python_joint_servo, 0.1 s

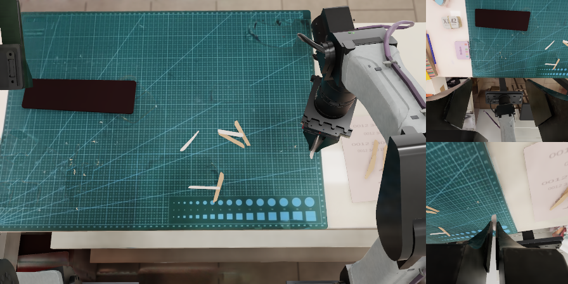R joints 7 102 69 -59 0 27, 270 -183 54, -3 -1 -100, -34 -94 2, 5. L joints 12 86 111 -88 6 9, 273 275 306, 45 -1 -89, 1 -100 2, 87. Camera -6 -10 850, 33 1 -94, -1 -100 -1
right.servo_j([0.116, 1.778, 1.207, -1.032, 0.000, 0.463])
right.gripper.move(0.005)
left.servo_j([0.209, 1.502, 1.932, -1.540, 0.103, 0.164])
left.gripper.move(0.087)

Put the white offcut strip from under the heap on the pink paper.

right.servo_j([-0.015, 1.774, 1.174, -0.984, -0.005, 0.330])
right.gripper.move(0.000)
